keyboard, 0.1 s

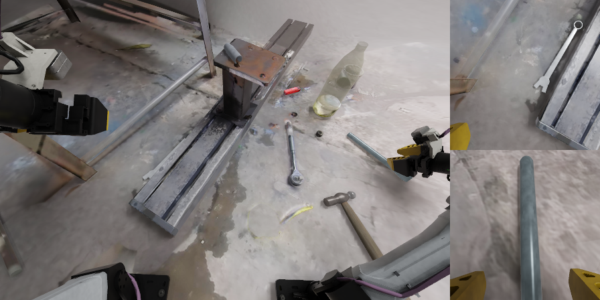R 548 519 300, -41 68 61, 83 1 55, 57. L -282 256 225, 0 88 48, 100 1 -2, 94. Camera 577, -1 84 53, 100 1 0

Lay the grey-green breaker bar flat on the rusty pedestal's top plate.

R> a1 f3 w2
